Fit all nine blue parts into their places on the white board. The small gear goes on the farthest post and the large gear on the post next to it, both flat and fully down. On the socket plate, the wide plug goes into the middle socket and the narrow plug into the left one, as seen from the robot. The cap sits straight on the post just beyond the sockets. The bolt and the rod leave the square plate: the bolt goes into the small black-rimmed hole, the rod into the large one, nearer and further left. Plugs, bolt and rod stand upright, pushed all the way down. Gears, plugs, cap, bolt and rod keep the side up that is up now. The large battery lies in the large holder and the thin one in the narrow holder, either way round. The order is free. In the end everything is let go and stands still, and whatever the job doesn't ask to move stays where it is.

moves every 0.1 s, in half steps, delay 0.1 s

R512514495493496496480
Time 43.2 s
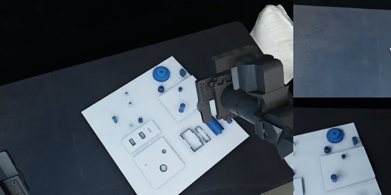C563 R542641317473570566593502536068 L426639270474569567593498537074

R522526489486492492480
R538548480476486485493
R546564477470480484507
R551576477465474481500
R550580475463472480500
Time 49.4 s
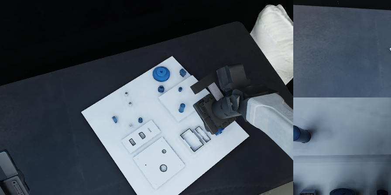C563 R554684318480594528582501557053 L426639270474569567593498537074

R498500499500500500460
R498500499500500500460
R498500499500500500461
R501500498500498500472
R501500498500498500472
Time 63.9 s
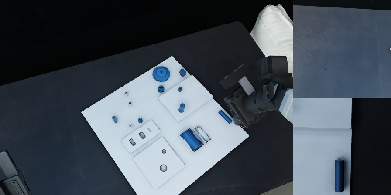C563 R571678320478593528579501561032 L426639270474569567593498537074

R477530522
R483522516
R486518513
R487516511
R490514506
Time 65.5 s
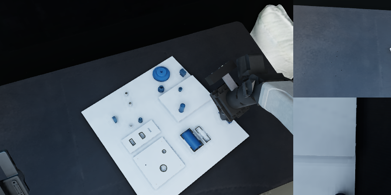C563 R566686327478594527580501560032 L426639270474569567593498537074

R496504498
hold
hold
hold
hold
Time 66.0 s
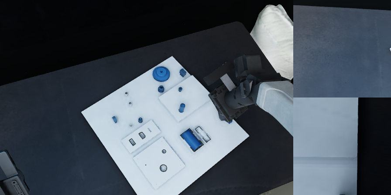C563 R565686326479594527580501559032 L426639270474569567593498537074

R500500500502498501468
R500500500502498501468
R501500498499498502483
R500502496499498502490
R500502496500498500490
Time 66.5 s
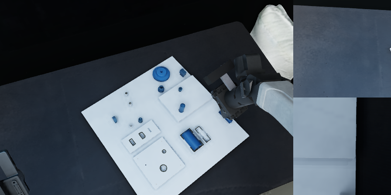C563 R565686327480594527580500559011 L426639270474569567593498537074

R500502496499500502490
R500502496
R500502496
R500502496
R500502496
R498502495
R498502495
R500502496
R500502496
R500502496
R500502496
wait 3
R502496496
R502490496
R501480498
R500470500
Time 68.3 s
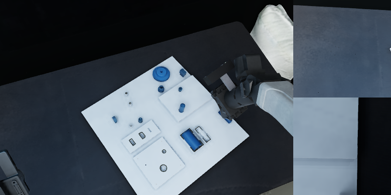C563 R565686326479594526580501560011 L426639270474569567593498537074

R501458507
R499446518505500498490
R500434530512500499490
R499426540516500500490
R499426536516500500490
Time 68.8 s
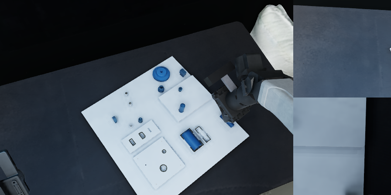C563 R565683323479596520580505560011 L426639270474569567593498537074

R500428534516500500490
R489432521514500499490
R476432510514500499490
R460442490509502496490
R444452477504504493490
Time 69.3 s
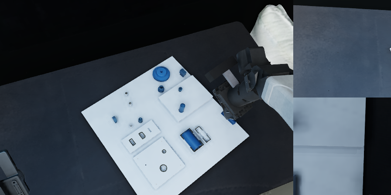C563 R562676321479595521579504561011 L426639270474569567593498537074

R459466483504506493490
R461478475499508490490
R462484466495510488490
R462488461495510488490
R465496468498510492490
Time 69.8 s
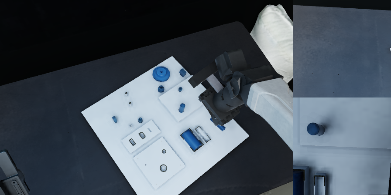C563 R551674314483597516579504562011 L426639270474569567593498537074

R477502476501510494490
R484502483503510495490
R486504492505508496490
R488502501506506497490
R491502504506506497490
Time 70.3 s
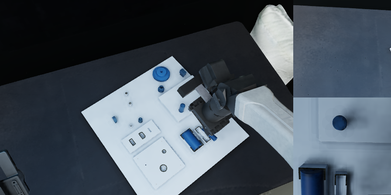C563 R547677309485598514580504560011 L426639270474569567593498537074

R493500505506504497490
R493502508505504498490
R494504511505504498490
R496508512505504498490
R495506509
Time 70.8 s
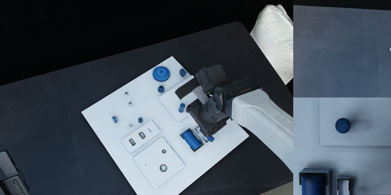C563 R546679309485598516581503559011 L426639270474569567593498537074

R497504505
R499500506
R499500506
R499500506
R499500506
R499500506
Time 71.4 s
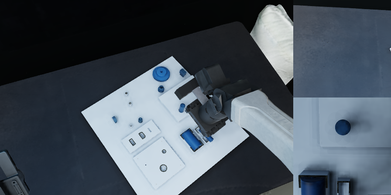C563 R546679309486598517581502559011 L426639270474569567593499537074

R499500506
R499500506
R499500506
R497500505
R497498505
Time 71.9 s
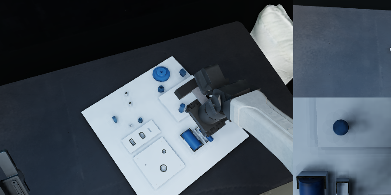C563 R546680309487598517582501558011 L426639270474569567593499537074

R497496505
R497496505
R497496505
R497496505
R497496505
R498496504
R498496504
hold
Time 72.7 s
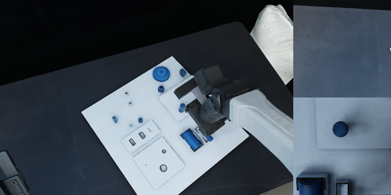C563 R546680310487598517582501558011 L426639270474569567593499537074

hold
hold
R500504500
R499510502
R499514502
R500516500
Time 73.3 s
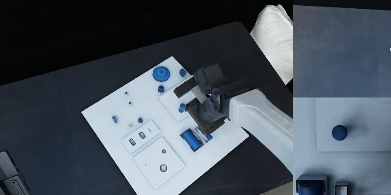C563 R545680311486597518582500558011 L426639270474569567593499537074

R500518496
R501520494
R503520490
R505520487494500499490
R503518486494500499490
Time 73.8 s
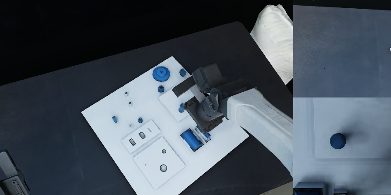C563 R545681313486597520581500558011 L426639270474569567593499537074

R504520484494500499490
R506520485495500497490
R506520485495500497490
R505520482494500499490
R503520481494500499490
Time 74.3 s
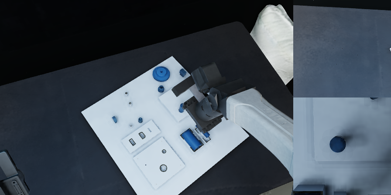C563 R544682314486597521581500558011 L426639270474569567593499537074

R503520481494500499490
R503520481494500499490
R505520482494500499490
R505520482494500499490
R506520481494500499490
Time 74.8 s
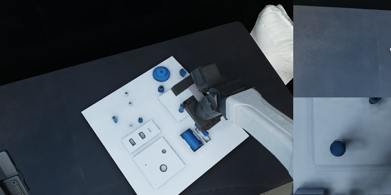C563 R544682315485596522581499558011 L426639270474569567593499537074

R506520481494500499490
R509522480496500503490
R510522478498500504490
R512520474500500504490
R510512473503500506490
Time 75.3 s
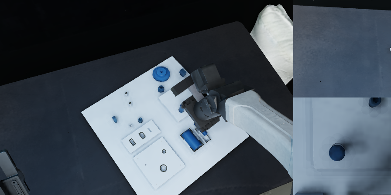C563 R543683316484595525581499558011 L426639270474569567593499537074

R511512472504500509490
R511512472502500508490
R511512472499500506490
R511512472495498504490
R511512472494498503490
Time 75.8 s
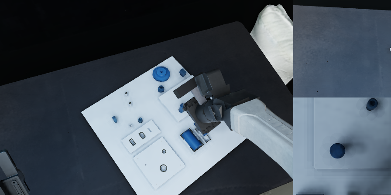C563 R543683316480593531581498558011 L426639270474569567593499537074

R511512472494498503490
R511512472494500503490
R508510477493500501490
R510510478492500498490
R510510482494500499490
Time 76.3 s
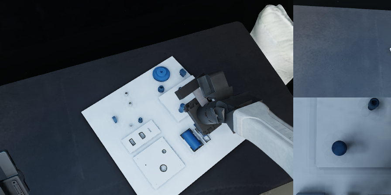C563 R544683314478593530581500559011 L426639270474569567593499537074

R506508489
R505508496
R504508497
R504506497
R504506497
R504506497
R504506497
R504506497
R501506498
R503506499
R503506499
R501506498
R501506498
R499500497
R498494499
R497490501
R497486501
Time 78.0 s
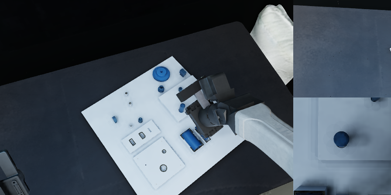C563 R544683312478593529581501559011 L426639270474569567593499537074

R496480503
R494472506
R491462513
R491454513
R493456512503500499490
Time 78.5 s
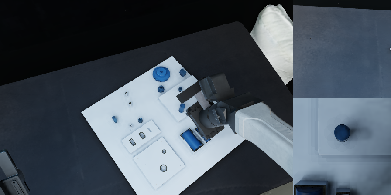C563 R545683311479594526581502559011 L426639270474569567593499537074

R494458511502500496490
R497462510500500496490
R488458535510500499490
R486454538510500499490
R485454540512500499490
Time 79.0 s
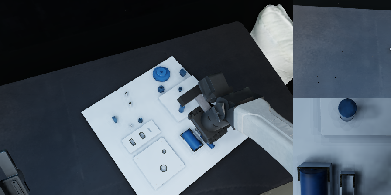C563 R548683305485598513581504558011 L426639270474569567593499537074

R487454541512500499490
R485452540512500499490
R482460545517500502490
R477466551522500505490
R476472553522500505490
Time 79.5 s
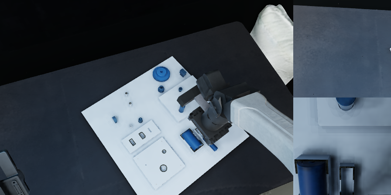C563 R549682303489599507581505558011 L426639270474569567593499537074

R476476553522500505490
R476476548519500506490
R474472545519500506490
R474472545519500506490
R474472545519500506490
R474472545519500508490
R474472543519500508490
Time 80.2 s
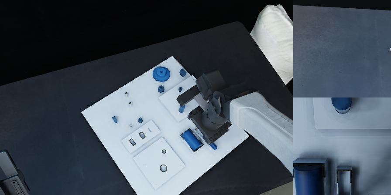C563 R549683305490599510582503558011 L426639270474569567593499537074

R479472534517500507490
R485474524513500505490
R491480516507500504490
R497484510505500503490
R499488506
